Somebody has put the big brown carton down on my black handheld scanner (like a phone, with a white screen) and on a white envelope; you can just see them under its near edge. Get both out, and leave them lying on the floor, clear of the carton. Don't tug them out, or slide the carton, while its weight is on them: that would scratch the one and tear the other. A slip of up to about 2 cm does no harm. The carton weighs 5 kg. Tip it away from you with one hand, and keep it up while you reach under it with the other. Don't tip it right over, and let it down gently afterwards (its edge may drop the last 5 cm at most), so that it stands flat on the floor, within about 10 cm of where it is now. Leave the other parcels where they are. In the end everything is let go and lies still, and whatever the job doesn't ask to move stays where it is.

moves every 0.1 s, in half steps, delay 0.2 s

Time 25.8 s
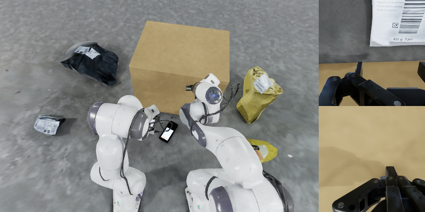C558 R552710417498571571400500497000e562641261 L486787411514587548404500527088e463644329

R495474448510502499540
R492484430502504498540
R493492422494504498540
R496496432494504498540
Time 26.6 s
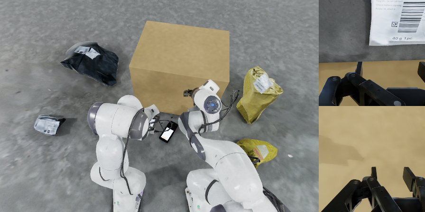C558 R549709407499571570400501497058e561646249 L486787411514587548404500527088e463644329

R497494456494502502518
R497494458494504502506
R497494460494504502500
R497494460494504502500
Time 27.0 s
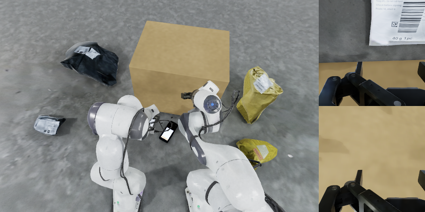C558 R549709403499575567400501497088e562648246 L486787411514587548404500527088e463644329

R498492468
R498490474
R499488478
R499490482
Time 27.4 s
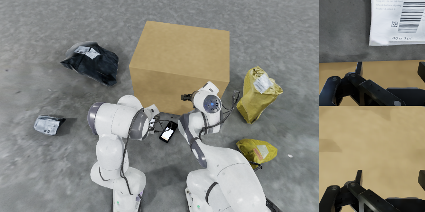C558 R548710401499577564400501497088e562649244 L486787411514587548404500527088e463644329

R499490482
R499490482
R499490484
R499494486
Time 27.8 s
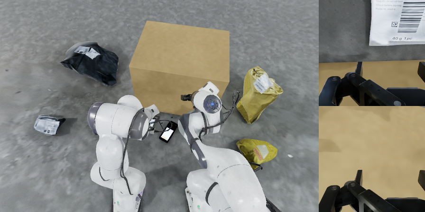C558 R548709400499577564400500498088e562650243 L486787411514587548404500527088e463644329

R499498490
R500502496
R500504500
R500504504
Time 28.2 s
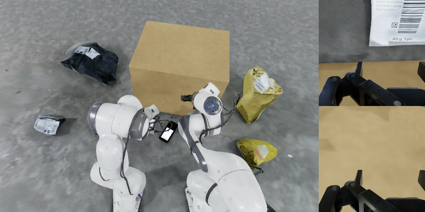C558 R548708398499576565400500499088e563652240 L486787411514587548404500527088e463644329

R500502504
R500500506
R498500506
R498500506
R498500506
R498500506
R498500506
R500500506
R500500506
R500500506
R500500506
R500500506
R500500506
R500500504
R500500504
hold
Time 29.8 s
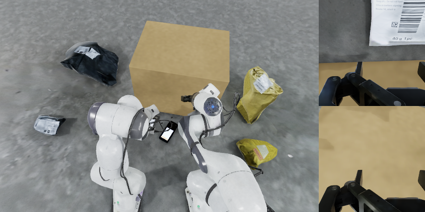C558 R548709398499576565400500499088e563652240 L486787411514587548404500527088e463644329

hold
hold
hold
hold
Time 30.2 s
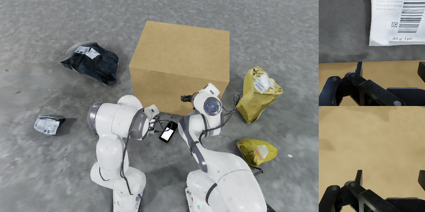C558 R548709398499576565400500499088e563651240 L486787411514587548404500527088e463644329

hold
hold
hold
hold
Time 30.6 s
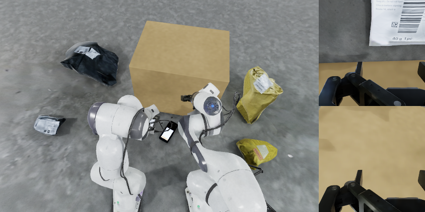C558 R548708398499576565400500499088e563651241 L486787411514587548404500527088e463644329

hold
hold
hold
hold
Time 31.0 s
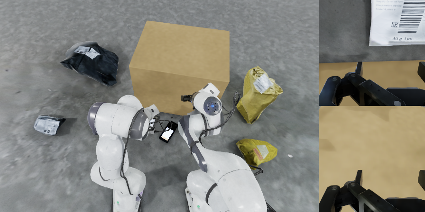C558 R548708398499576565400500499088e563651241 L486787411514587548404500527088e463644329

hold
hold
hold
hold
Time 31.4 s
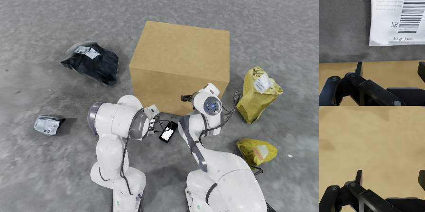C558 R548708398499576565400500499088e563651241 L486787411514587548404500527088e463644329

done
